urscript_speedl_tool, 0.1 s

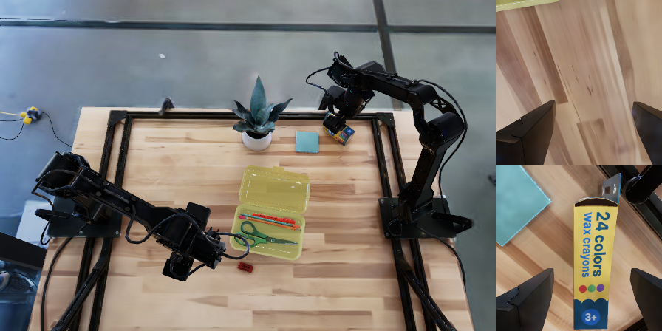R 320 963 601, 0 100 0, 70 0 71, 54. L -139 925 199, 4 99 13, -31 14 -94, 55. Camera 1046, 1 91 42, 100 -1 0

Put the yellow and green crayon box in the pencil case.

speedl(in_tool([0.000, 0.001, 0.041, 0.00, 0.00, 0.00]), a=5) # right
rq_move(94) # right
speedl(in_tool([0.000, 0.000, 0.000, 0.00, 0.00, 0.00]), a=5) # left
rq_move(80) # left
